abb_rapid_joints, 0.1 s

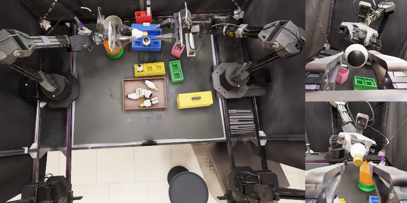R joints -42 -8 46 121 53 -138, 170 -64 272, -1 100 -4, 100 1 0, 40. L joints 37 0 47 -138 56 137, 174 37 263, 4 -100 8, -97 -1 25, 42. Camera -287 -21 1020, 19 -1 -98, -6 -100 0
T_ROB_R: MoveAbsJ [-41.7,-8.0,46.3,121.4,52.5,-137.7], vmax, fine, tool0;
T_ROB_R: g_MoveTo 39.9;
T_ROB_L: MoveAbsJ [36.5,0.2,46.7,-138.4,55.9,136.6], vmax, fine, tool0;
T_ROB_L: g_MoveTo 42.4;

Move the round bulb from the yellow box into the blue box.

T_ROB_R: MoveAbsJ [-43.0,-19.1,49.5,104.8,43.1,-121.3], vmax, fine, tool0;
T_ROB_R: g_MoveTo 40.2;
T_ROB_L: MoveAbsJ [36.4,-4.2,45.0,-132.5,42.4,129.3], vmax, fine, tool0;
T_ROB_L: g_MoveTo 0.0;
